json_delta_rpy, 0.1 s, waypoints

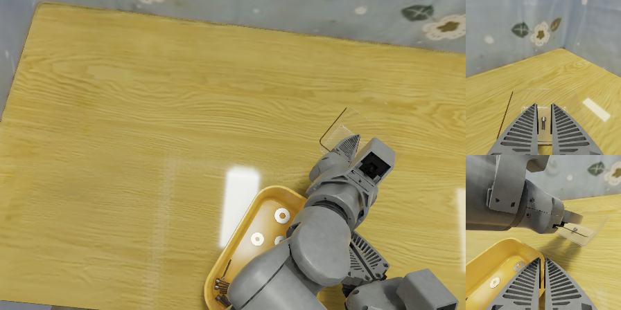R 376 -127 59, 81 22 -54, 12 -97 -23, 7. L 522 -200 56, 59 -55 -60, -68 -73 0, 24. Camera 341 87 655, 28 -7 -96, -5 -100 6

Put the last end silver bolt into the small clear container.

{"right": {"position": {"x": -0.1, "y": -0.2, "z": -0.3}, "rotation": {"roll": -0.2, "pitch": -0.1, "yaw": -0.2}, "grip": 0.02}, "left": {"position": {"x": -9.3, "y": 10.3, "z": 26.5}, "rotation": {"roll": -3.4, "pitch": -3.6, "yaw": 0.3}, "grip": 0.21}}
